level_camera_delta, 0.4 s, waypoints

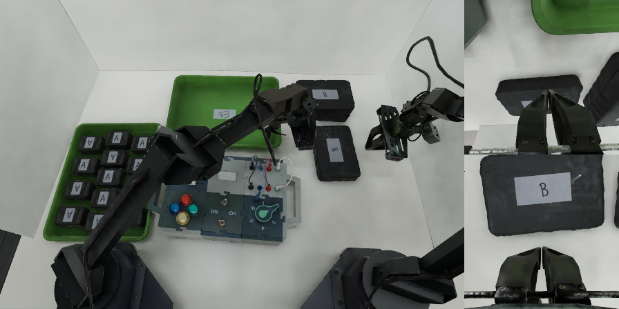R 376 675 353, -22 98 1, 8 1 100, 0. L 210 673 381, 35 93 -3, 10 0 100, 0. Camera 746, -2 90 44, 100 2 0

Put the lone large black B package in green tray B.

R495519499502501505500 L500520491500500500500
